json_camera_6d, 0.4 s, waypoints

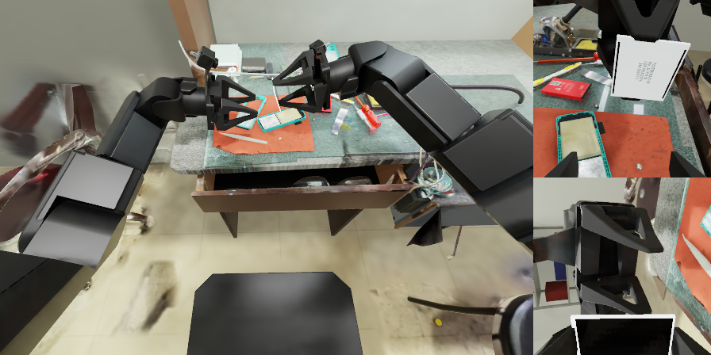R 30 -172 433, -96 19 20, 27 40 88, 52. L -33 -156 462, 98 1 21, 11 84 -53, 52. Base. Camera 429, 0 -49 -87
{"right": {"position": [0.030, -0.172, 0.433], "rotation": [-0.087, -0.895, 0.437, 0.267, 0.401, 0.876], "gripper": 0.052}, "left": {"position": [-0.033, -0.156, 0.462], "rotation": [0.176, -0.544, -0.820, 0.107, 0.839, -0.533], "gripper": 0.052}, "base": [0.000, 0.000, 0.000]}

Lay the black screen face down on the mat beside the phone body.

{"right": {"position": [0.026, -0.175, 0.428], "rotation": [-0.053, -0.893, 0.447, 0.106, 0.440, 0.892], "gripper": 0.048}, "left": {"position": [-0.040, -0.155, 0.453], "rotation": [0.082, -0.523, -0.848, 0.048, 0.852, -0.521], "gripper": 0.066}, "base": [0.000, 0.000, 0.001]}
